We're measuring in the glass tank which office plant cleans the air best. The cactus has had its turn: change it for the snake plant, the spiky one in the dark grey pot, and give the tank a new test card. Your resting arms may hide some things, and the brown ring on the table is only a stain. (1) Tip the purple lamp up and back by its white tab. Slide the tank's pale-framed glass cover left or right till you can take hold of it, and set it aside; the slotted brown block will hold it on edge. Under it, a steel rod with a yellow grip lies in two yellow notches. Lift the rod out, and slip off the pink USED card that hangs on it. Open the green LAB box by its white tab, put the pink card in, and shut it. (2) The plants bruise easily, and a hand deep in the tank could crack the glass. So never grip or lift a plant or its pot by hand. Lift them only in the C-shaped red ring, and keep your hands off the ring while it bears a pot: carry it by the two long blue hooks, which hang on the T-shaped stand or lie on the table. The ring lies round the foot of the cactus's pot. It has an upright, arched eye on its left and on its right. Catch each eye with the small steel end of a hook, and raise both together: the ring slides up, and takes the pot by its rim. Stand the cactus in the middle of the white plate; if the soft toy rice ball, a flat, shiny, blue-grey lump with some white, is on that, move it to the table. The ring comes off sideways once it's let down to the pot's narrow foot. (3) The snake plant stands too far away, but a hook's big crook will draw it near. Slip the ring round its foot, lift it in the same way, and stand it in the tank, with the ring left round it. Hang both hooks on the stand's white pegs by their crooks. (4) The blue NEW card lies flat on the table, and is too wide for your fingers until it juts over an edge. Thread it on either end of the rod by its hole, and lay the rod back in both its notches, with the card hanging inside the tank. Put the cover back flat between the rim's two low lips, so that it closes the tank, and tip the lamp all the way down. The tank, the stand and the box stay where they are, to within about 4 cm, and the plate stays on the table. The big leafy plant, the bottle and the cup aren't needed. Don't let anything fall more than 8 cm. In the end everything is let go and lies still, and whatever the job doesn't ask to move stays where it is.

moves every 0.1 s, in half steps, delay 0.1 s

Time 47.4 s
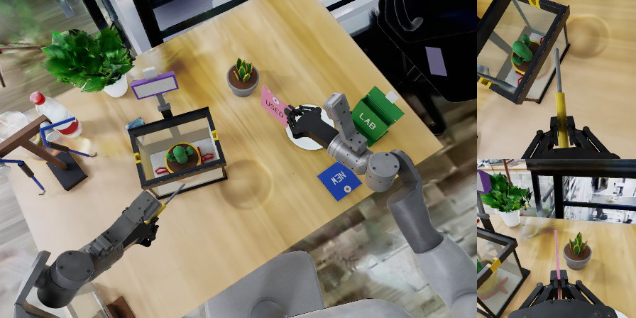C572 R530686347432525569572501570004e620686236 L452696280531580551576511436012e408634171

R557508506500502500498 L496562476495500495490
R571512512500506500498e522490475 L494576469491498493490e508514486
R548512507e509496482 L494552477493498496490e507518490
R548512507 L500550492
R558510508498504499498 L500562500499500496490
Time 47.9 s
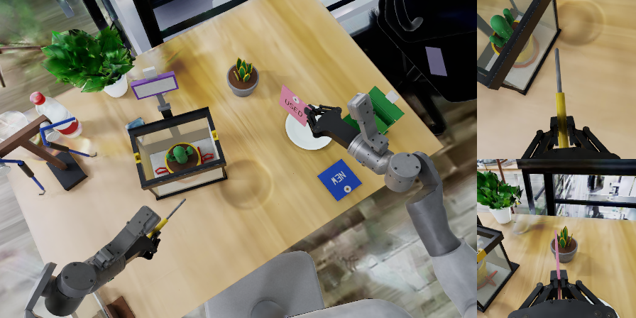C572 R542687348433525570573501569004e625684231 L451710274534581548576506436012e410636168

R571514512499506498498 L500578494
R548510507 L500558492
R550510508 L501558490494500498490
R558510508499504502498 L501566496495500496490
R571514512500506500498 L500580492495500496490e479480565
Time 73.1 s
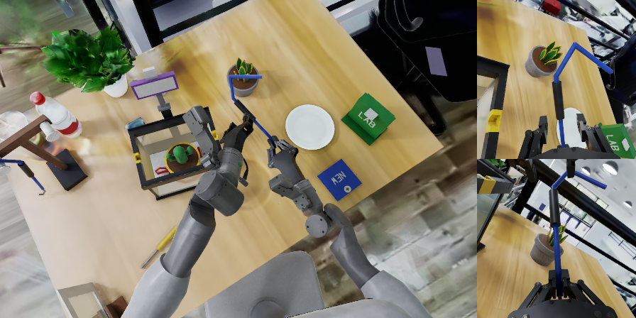C572 R521719341452497588572441537008e598696220 L500695340516551585572435525040e450691222

R451516532482486499494 L485492466512512493500
R453516534482488499494 L485492466514512494500
R446522537477486500494 L484488462517512492500
R453516532482486499494e487494559 L483492466512510495500
R457518535479488500494e486492563 L481490463514512494500
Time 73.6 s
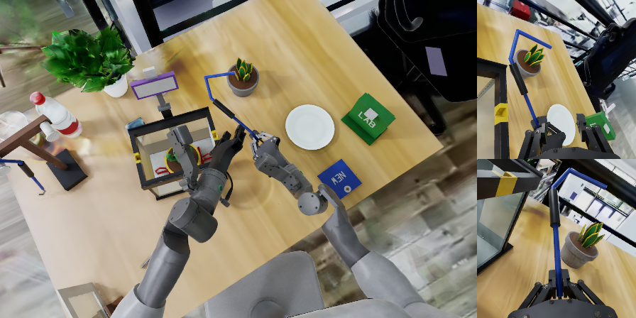C572 R508726348441514579565450557008e593696231 L497690332529536589569428507040e439690207

R455530541471488498494 L481482457521516491500
R470512531482494499494 L484496468512508495500
R479508529479498500494 L482496468512508495500
R479526529466500501494 L484480460519516491500
R481522538464502502494 L474486453521516493500
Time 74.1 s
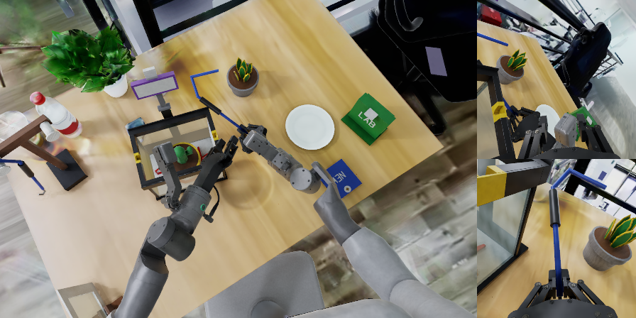C572 R500733355436533569560464572008e588694243 L494685323541519589563424487040e431685193

R485520537464504502494e479476560 L474486451521516491500e478468438
R491522537464506502494e480472563 L474488451521516491500e485470444
R493522538466504501494 L472490452521516491500
R495510524481504501494 L481498472509508496500
R502506528486508498494 L490508493
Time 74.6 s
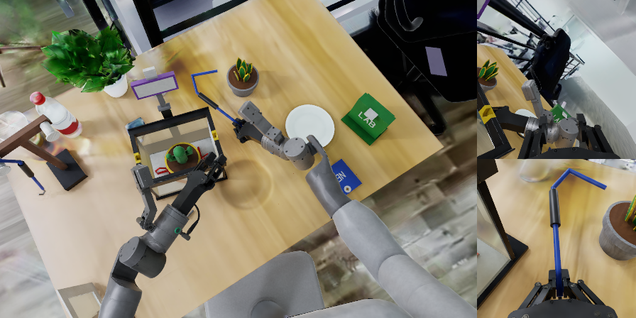C572 R497740362437552558563489577008e581688257 L488680312555497583554425462040e425677181

R509518527484510498494
R508512531485510500494
R503506518492506500494
R504504514496506501494e503486520
R506506514494508500494e504486522
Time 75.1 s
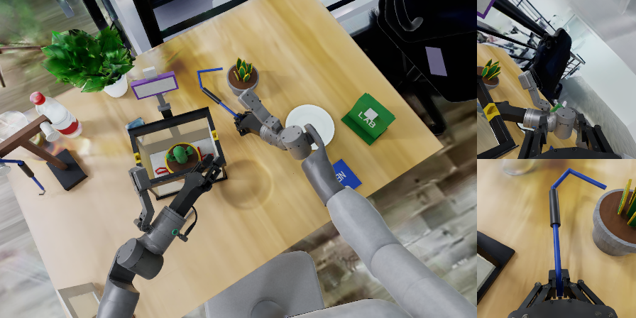C572 R498743367441558556568497574008e576684262 L488680312555498584554424463040e425676180

R512510518495506495494
R508506517497506497494
R505504512496504499494
R505504512496506499494
R506504514496506499494
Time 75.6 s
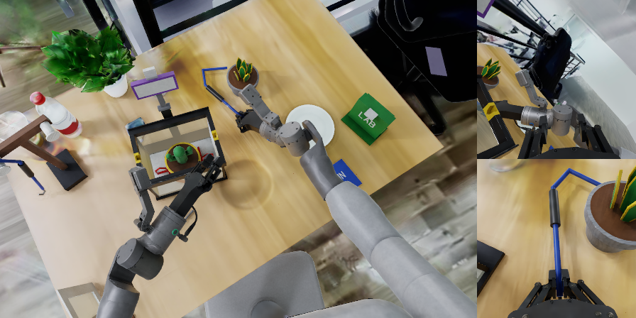C572 R500746371445562557571498570008e575682266 L488680312555498584554424463040e425676180

R504502509
R502500507
Re508494509
Re508496509
R505498504
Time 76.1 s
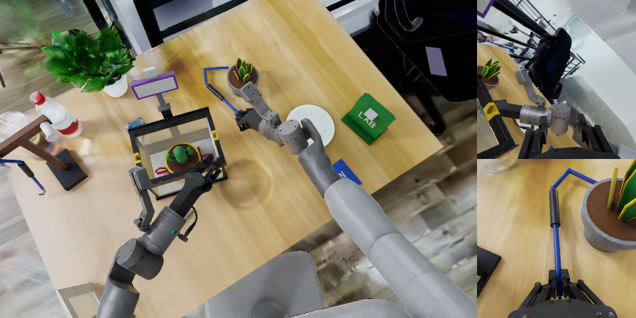C572 R500746372446563557573500569008e575680267 L488680312555498584554424463040e425676180

R505498504
R503498503
R503498503
R503498503
hold
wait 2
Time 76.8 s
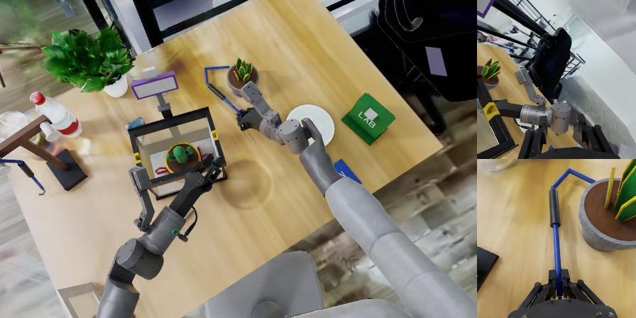C572 R500746372447563557573499569008e576680267 L488680312555498584554424463040e425676180

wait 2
R523500498
R547498497
R556504487498504499494
R550502479498508499494
R537502467498510499494
R531502459500512500494
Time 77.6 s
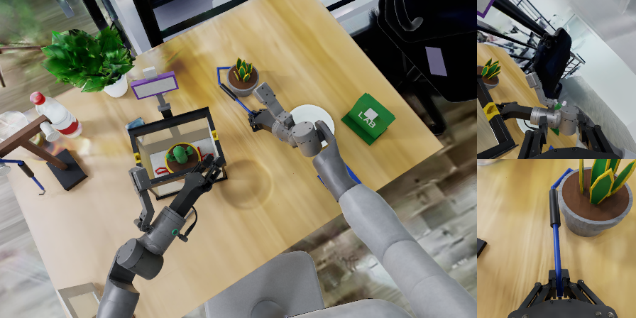C572 R511745370449563559575499566008e584685263 L488680312555498584554424463040e425676180

R515504446499512502494
R507506440498512501494
R500506435498512501494
R494504434499510502494
R492504433499510502494e512518445
